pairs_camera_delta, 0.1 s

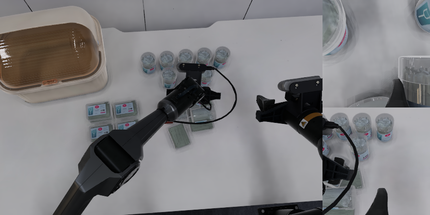R 288 -24 642, -16 -43 89, 98 -14 10, 71. L 112 -42 858, 17 -1 98, 98 8 -17, 49. Camera 845, 0 -34 -94

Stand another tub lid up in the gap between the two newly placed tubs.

R: position x=+0 y=+0 z=+0 grip=+1 | L: position x=-6 y=-13 z=-32 rotation rx=+1.8 ry=+0.4 rz=+1.9 grip=-5
